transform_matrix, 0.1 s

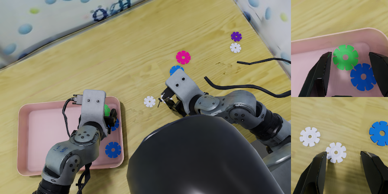R 244 -98 30, 59 23 -77, 36 -93 0, 41. L 277 87 31, 55 -32 -77, -49 -87 2, 51. Camera 87 48 713, 25 -11 -96, -39 -92 0
right matrix: 0.720 0.361 0.593 0.244 0.277 -0.933 0.231 -0.098 0.636 -0.002 -0.772 0.030; gripper: 0.041
left matrix: 0.678 -0.487 0.550 0.277 -0.367 -0.873 -0.321 0.087 0.636 0.016 -0.771 0.031; gripper: 0.051

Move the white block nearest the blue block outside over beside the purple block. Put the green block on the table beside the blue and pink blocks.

right matrix: 0.717 0.374 0.588 0.241 0.283 -0.927 0.246 -0.093 0.637 -0.010 -0.771 0.026
left matrix: 0.685 -0.475 0.553 0.278 -0.363 -0.880 -0.307 0.091 0.632 0.009 -0.775 0.025
